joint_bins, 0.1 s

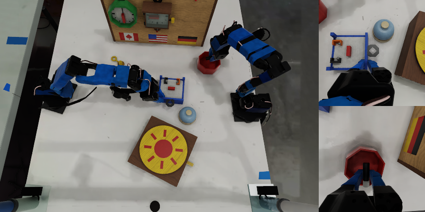R joints 62 -13 27 64 -17, 174 -199 61, 18 11 -98, 96 21 20, 11. L joints -13 44 -37 52 -89, -10 -35 37, 0 -51 -86, -100 3 -1, 6. Camera -258 -45 623, 37 2 -93, 7 -100 0

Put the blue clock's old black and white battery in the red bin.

128 131 135 116 128 0 128 128 128 128 128 0
